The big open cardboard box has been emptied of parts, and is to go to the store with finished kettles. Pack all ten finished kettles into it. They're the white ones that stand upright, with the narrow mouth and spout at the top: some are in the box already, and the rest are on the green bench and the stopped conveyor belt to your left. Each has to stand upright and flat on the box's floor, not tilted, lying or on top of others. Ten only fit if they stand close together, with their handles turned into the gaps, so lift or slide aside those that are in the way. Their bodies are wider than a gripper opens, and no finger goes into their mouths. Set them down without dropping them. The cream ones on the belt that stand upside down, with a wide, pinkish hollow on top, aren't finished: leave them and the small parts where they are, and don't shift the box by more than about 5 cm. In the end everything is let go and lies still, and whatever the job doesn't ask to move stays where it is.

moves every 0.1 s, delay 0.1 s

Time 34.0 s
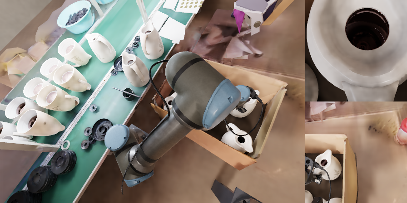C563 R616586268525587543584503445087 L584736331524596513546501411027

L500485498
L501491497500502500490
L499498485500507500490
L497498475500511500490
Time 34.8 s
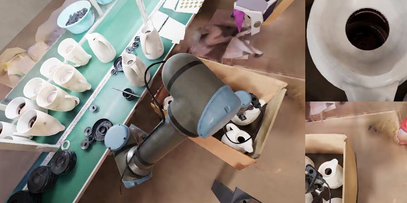C563 R616586268525587543584503445087 L582732316526596508526501403027

L501504480500509499490
L502509488500505500490
L503511497
L503510498
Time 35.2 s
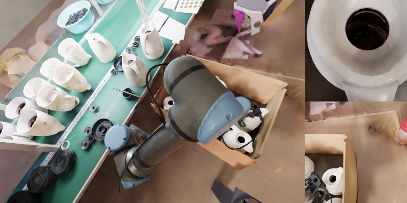C563 R616586268525587543584503445087 L581734309527596505515501401027

L503505500
L502502500
hold
hold
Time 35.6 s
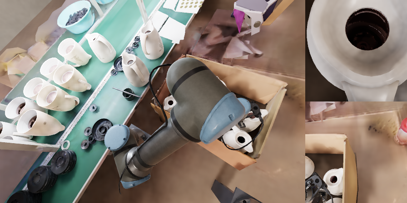C563 R616586268525587543584503445087 L582736308527596505515501401027

hold
L501501500500500500519
L501502500500500500519
L501502500500500500519
L500501500500500500514
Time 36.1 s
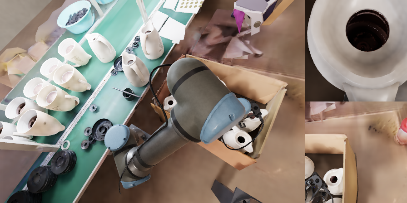C563 R616586268525587543584503445087 L582736309527596505515501401039

L499492500
L499483500
L499460499
L499444499
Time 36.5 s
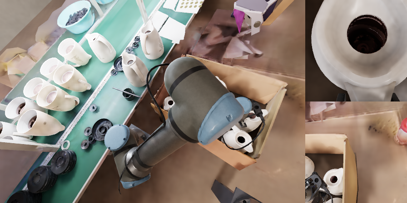C563 R616586268525587543584503445087 L582732309527596505515501401047

L494440503500504500510
L489449506500507500510
L476470514500518500510
L466485520500527500500
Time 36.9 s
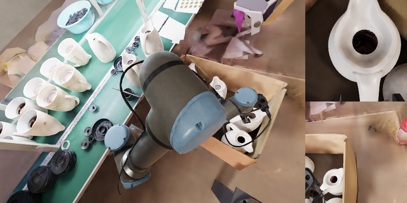C563 R616586268525587543584503445087 L580712310528596503508501400056

L451498529500538500500
L445499533499543500500
L440500536499546501500
L441500536500547501500
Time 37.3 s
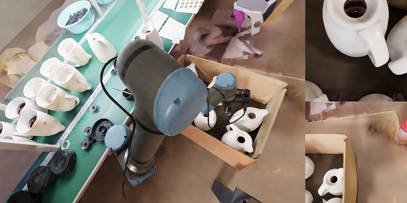C563 R616586268525587543584503445087 L563710321526596490461501408057

L440500535500547500500
L440500535500547500500
L446503532499541500500
L453506528500536500500
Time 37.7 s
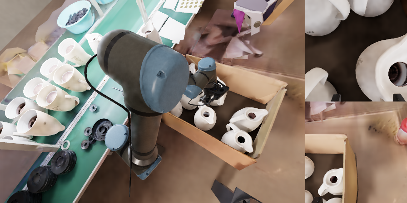C563 R616586268525587543584503445087 L541710334515596477416500446057

L468511520500525500500
L478516513500517500500
L490513505499507500500
L496506502
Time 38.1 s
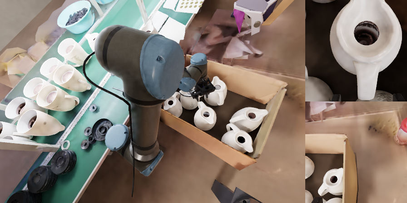C563 R616586268525587543584503445087 L530714341508596474403501474057

hold
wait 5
L500508498
L500517496
L501531492
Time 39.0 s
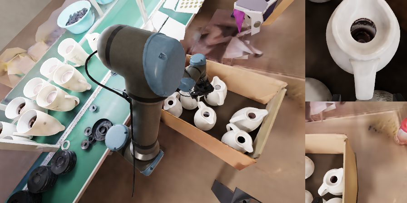C563 R616586268525587543584503445087 L529717341508596473403501475057

L502538488
L503541487
L503538488
L501528491
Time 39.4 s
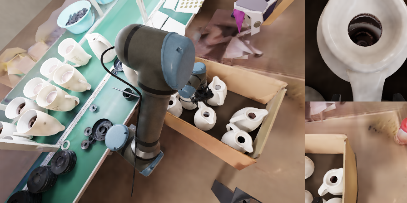C563 R616586268525587543584503445087 L530730338508596473403501475057

L501519494
L500508497500500501484
L500504498500500501484
L500500500500500500460
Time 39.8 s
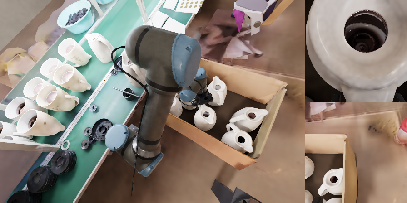C563 R616586268525587543584503445087 L531736336507596473403500475049

L500500500500500500460
L500499500500500500460
L500500499500500500473
L500500499500500500473
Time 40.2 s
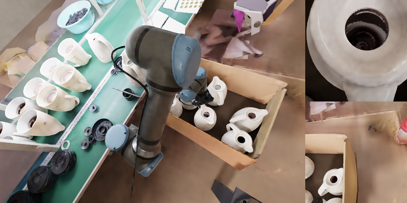C563 R616586268525587543584503445087 L531736336507596473403500475027

L500500500500500500473
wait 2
L500493500
L500486500
L501485500
L501490499
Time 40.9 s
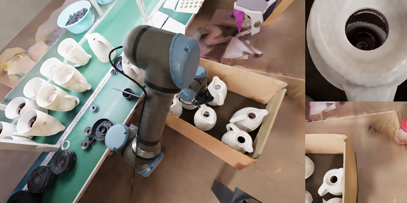C563 R616586268525587543584503445087 L531734336507596473403500475028

L505496489
L509498479501498500490
L515499465501497500490
L518499458500496499490
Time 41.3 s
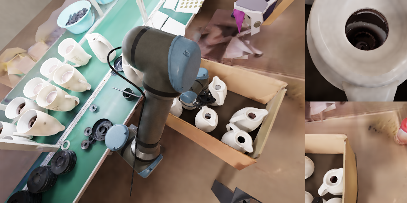C563 R616586268525587543584503445087 L532732330507596473403499474028

L517499461500497499490
L513500469500497499490
L507505484
L503510492
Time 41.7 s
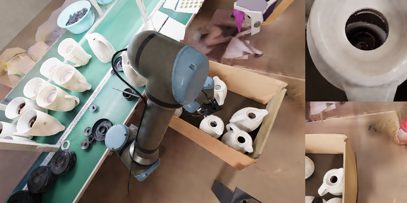C563 R616586268525587543584503445087 L538732317508596473405500470028

L501511500
L501508501
L502504501
hold
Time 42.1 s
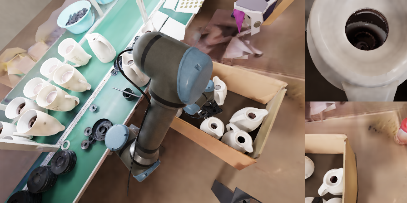C563 R616586268525587543584503445087 L538736316509596473405500470028

hold
hold
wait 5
L500500500500500500519
L500501500500500500519
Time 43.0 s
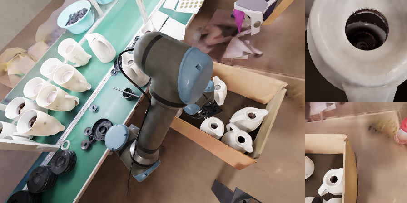C563 R616586268525587543584503445087 L538736316509596473405500470028

L500501500500500500519
L499501500500500501513
L499491500
L499482500
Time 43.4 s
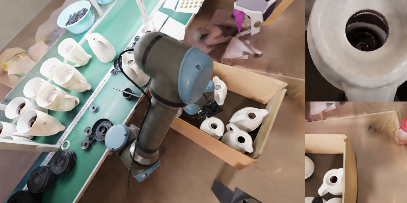C563 R616586268525587543584503445087 L538736316509596473405500470046

L500457500500500500510
L500440500500500500510
L495424502500495500510
L491422504500491500500
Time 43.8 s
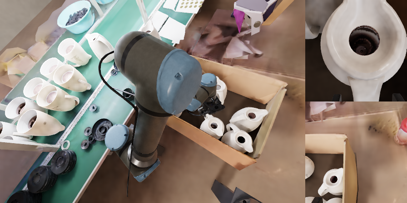C563 R616586268525587543584503445087 L538720316508596473405500469056

L479421510500478500500
L472421515501470499500
L461421520500459500500
L457421522500455500500
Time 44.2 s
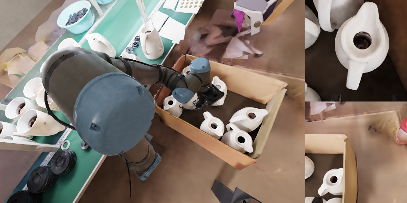C563 R616586268525587543584503445087 L530690321516596477418500443056

L453421523500451500500
L453421523501452500500
L454421524500452500500
L453421524500452500500
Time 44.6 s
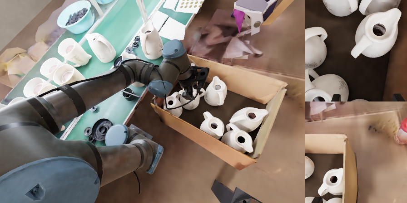C563 R616586268525587543584503445087 L514661329526596491465500406056

L453430525500451500500
L453439524501452500500
L453463525500452500500
L453479524500452500500
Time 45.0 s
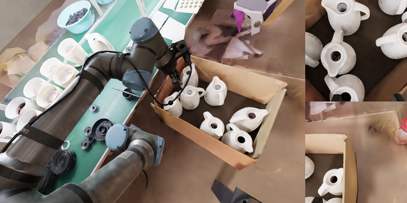C563 R616586268525587543584503445087 L497636338527596508527500404056

L452496524500452500500
L452499523500452500500
L452501524500452500500
L452501523500451500500
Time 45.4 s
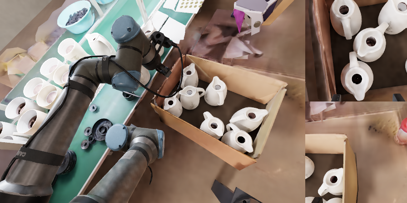C563 R616586268525587543584503445087 L479633348517596522578500437056

L452501523500451500500
L452501523500452500500
L452501523500452500500
L452500523500452500500
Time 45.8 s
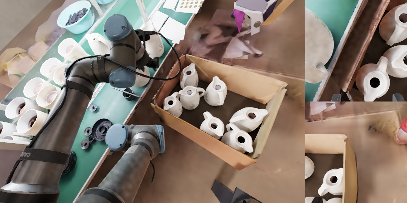C563 R616586268525587543584503445087 L462633356501596528600500495056

L456499521500456500500
L461499519500461500500
L473500513500473501500
L482500508500482501500
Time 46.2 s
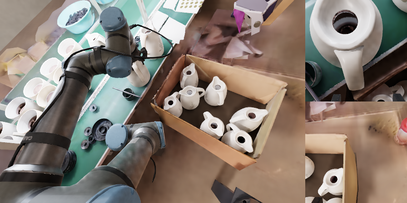C563 R616586268525587543584503445087 L447633364487596525588500547056

L493500503500493500500
L497500501
hold
hold
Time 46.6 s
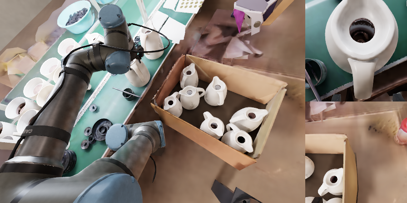C563 R616586268525587543584503445087 L444633365484596523583500556056

hold
L498509501
L496517503
L494531507
L494538509
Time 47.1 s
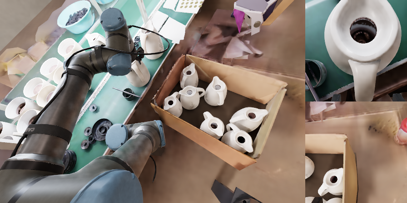C563 R616586268525587543584503445087 L443637366484596523583500556056

L494541510
L494538509
L495528506
L497520504
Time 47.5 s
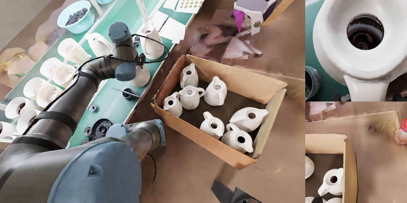C563 R616586268525587543584503445087 L440651369484596523583500556056

L499509502500500500484
L500504501500500500484
L500500500500500500460
L500500500500500500460
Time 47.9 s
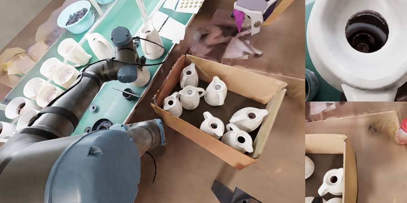C563 R616586268525587543584503445087 L440654370484596523583500556041

L500500500500500500461
L500500500500500500473
L500500500500500500473
L500500500500500500473
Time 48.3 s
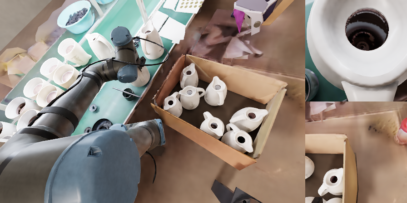C563 R616586268525587543584503445087 L440654370484596523583500556028

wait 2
L500490500
L500480500
L509471501500497500490
L518471502500494500490
L547481502501483500490
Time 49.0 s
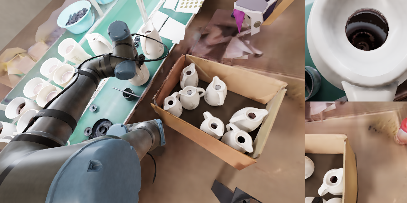C563 R616586268525587543584503445087 L442648370484596522581500558028

L568491501501474501490
L586499498501466500490
L586499496500464500490
L583499492500463500490
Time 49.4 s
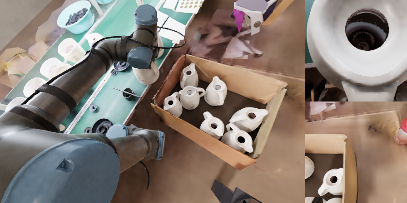C563 R616586268525587543584503445087 L466645369477596516558500582028

L579499490500463501490
L570499485500463501490
L566500481500463500490
L558508475500463500490
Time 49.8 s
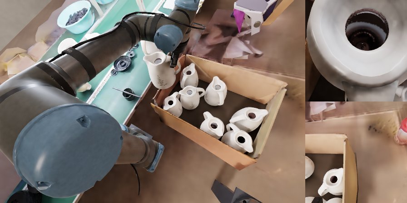C563 R616586268525587543584503445087 L495645364472596503513501599028

L554517471501463500490
L545540465501463500490
L541558461500463500490
L532567455500464500490
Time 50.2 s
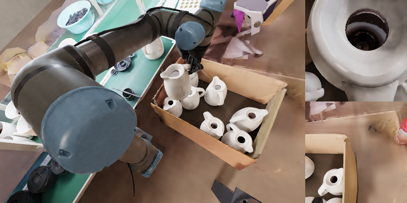C563 R616586268525587543584503445087 L514654353474596491466500594028

L527565452500465500490
L516546461500474500490
L510532472500483500490
L504512488500493500490
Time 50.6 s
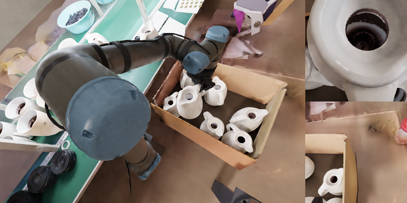C563 R616586268525587543584503445087 L522675337479596481432500574028

L502506494500497500490
hold
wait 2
L501505501
L501510501
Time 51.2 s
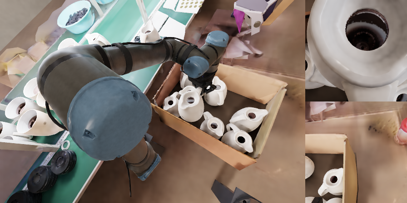C563 R616586268525587543584503445087 L523678335480596480429500571028

L501524500
L500534499
L500548499
L500555499
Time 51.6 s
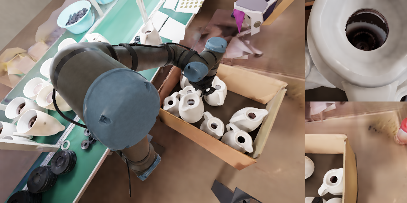C563 R616586268525587543584503445087 L523687335480596480429500571028

L499560499
L499560499
L499559499
L500560499
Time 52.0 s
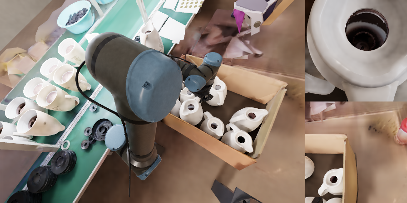C563 R616586268525587543584503445087 L523708335480596480429500571028

L500554499
L499550499
L499539499
L499532500
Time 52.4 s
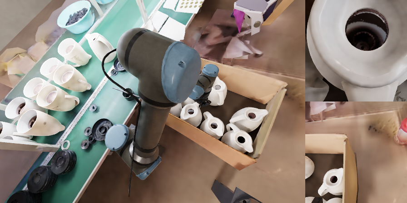C563 R616586268525587543584503445087 L523728335480596480429500571028

L500520501
L500514500
L501506500
L501503500
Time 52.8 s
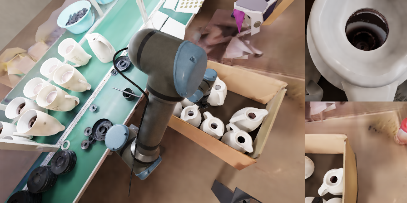C563 R616586268525587543584503445087 L523735335480596480429500571028

hold
hold
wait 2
L500501500500500500519
L500501500500500500519
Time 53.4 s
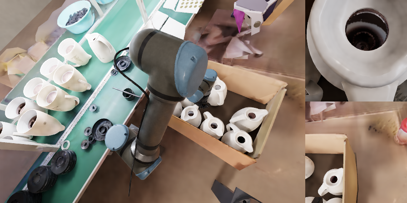C563 R616586268525587543584503445087 L523736335480596480429500571028

L500501500500500500519
L500501500500500500513
L500492500
L500482500
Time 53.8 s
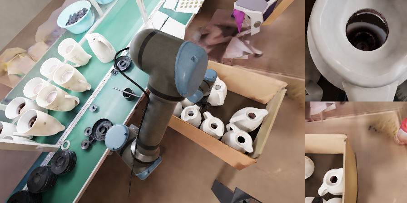C563 R616586268525587543584503445087 L523736335480596480429500571046

L500458500
L499442500
L495428504500504500510
L491425508500508500510
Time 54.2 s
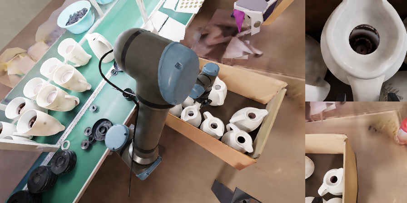C563 R616586268525587543584503445087 L523720335480596480430500571046

L480423520500519500510
L473422530500528500500
L462423542500539500500
L457423547500543500500
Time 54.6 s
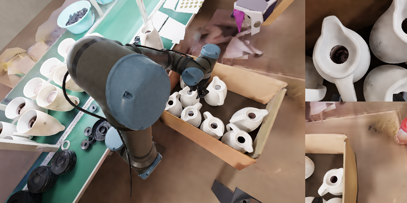C563 R616586268525587543584503445087 L516692343476596486451500587056

L454423550500546500500
L454422550500547500500
L454422550500547500500
L454422550500547500500
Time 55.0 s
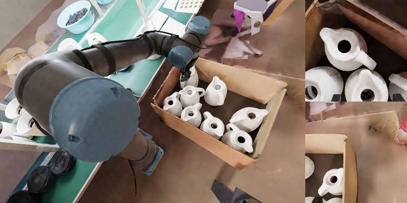C563 R616586268525587543584503445087 L499664361472596501508501600056

L454428550500546500500
L454434550500547500500
L454455550500547500500
L455471550501547500500
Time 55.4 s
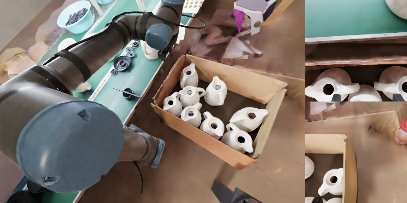C563 R616586268525587543584503445087 L483638380478596517563501578056

L455490549500547500500
L454497548500547500500
L454501548500547500500
L455501548500546500500
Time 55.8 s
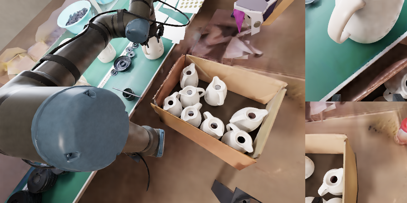C563 R616586268525587543584503445087 L466633399492596527596500528056

L460501543500541500500
L465500538500536500500
L475500526500525500500
L483500517500517500500
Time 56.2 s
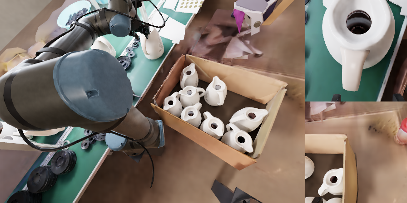C563 R616586268525587543584503445087 L453633414506596527597500477056

L493500507500507500500
L497500503500503500500
hold
hold
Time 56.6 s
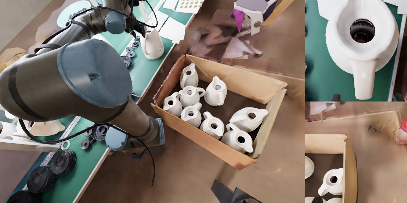C563 R616586268525587543584503445087 L450633417509596527594500467056

hold
L500509502
L501517504
L503531507
L504539509
L504542510
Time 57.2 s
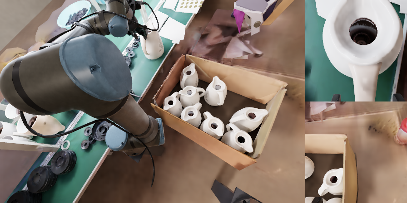C563 R616586268525587543584503445087 L450640419509596527594500467056

L503540510
L502529506
L501520504
L500509501500500500484
